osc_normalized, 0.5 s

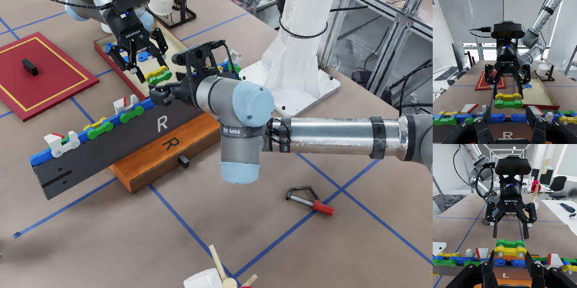R 498 -41 256, 0 82 -58, 100 0 0, 64. L 500 5 261, 0 -90 -44, -100 0 0, 74. Camera 936 621 904, -47 -46 -75, -75 66 7

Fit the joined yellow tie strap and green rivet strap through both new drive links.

[0.000, 0.000, 0.000, 0.000, 0.000, 0.000, 0.47, -0.002, -0.028, -0.013, 0.000, 0.000, 0.000, -0.69]
